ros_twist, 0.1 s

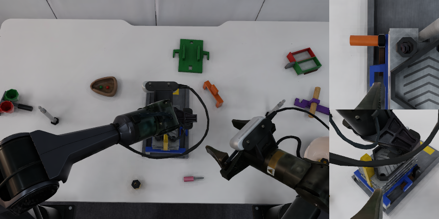R 180 -143 250, 57 57 -59, 68 -73 -6, 89. L 265 -4 151, 35 -3 -94, -2 -100 3, 93. Camera -1 1 858, 38 0 -92, -1 -100 0

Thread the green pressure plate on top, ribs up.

right_twist: {linear: {x: 0.000, y: 0.000, z: 0.000}, angular: {x: 0.00, y: 0.00, z: 0.00}}
right_gripper: {position: 0.088}
left_twist: {linear: {x: -0.053, y: 0.041, z: 0.122}, angular: {x: -0.16, y: -0.03, z: -0.34}}
left_gripper: {position: 0.093}
